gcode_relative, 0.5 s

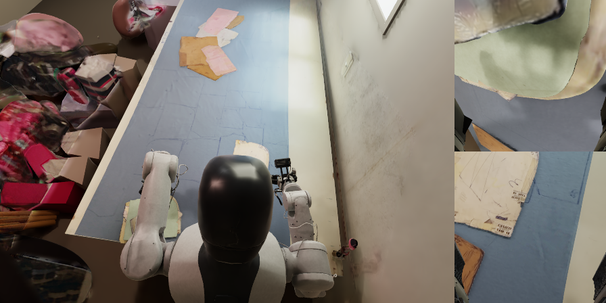R 462 -240 173, 83 12 -55, 17 -99 3, 120. L 338 335 29, -46 1 -89, 89 -1 -46, 120. Camera -111 -5 1241, 54 3 -84, 4 -100 0

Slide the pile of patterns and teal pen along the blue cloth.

T2 G91 G1 X-6.6 Y-0.3 Z2.4 A0.0 B-0.1 C-0.2 S120.2
